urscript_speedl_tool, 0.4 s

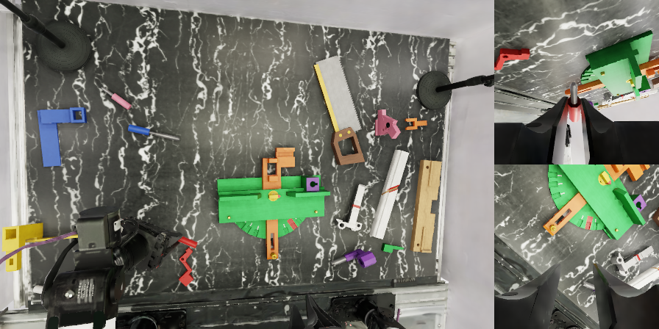R 191 485 -303, -24 79 57, 61 -33 72, 35. L -52 618 -199, 39 92 6, 35 -21 91, 12. Camera 723, 18 98 -7, 98 -18 0

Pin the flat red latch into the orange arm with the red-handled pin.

speedl(in_tool([0.003, 0.016, 0.012, 0.02, -0.02, 0.01]), a=5) # right
rq_move(157) # right
speedl(in_tool([-0.105, 0.051, 0.020, -0.01, -0.21, 0.19]), a=5) # left
rq_move(255) # left
